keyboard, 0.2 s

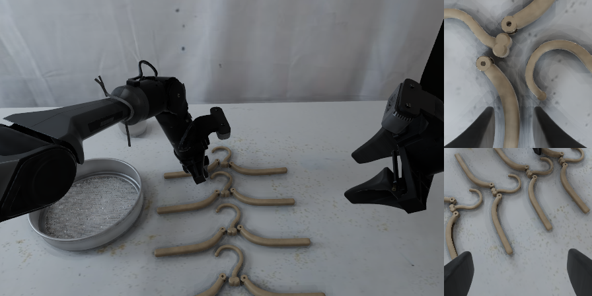R 193 301 303, -58 75 30, 41 -5 91, 78. L -50 464 487, 23 95 18, 28 12 -95, 29. Camera 485, 0 64 77, 100 1 0

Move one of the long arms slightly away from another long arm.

R> z2 L> a8 r24 s8 l1
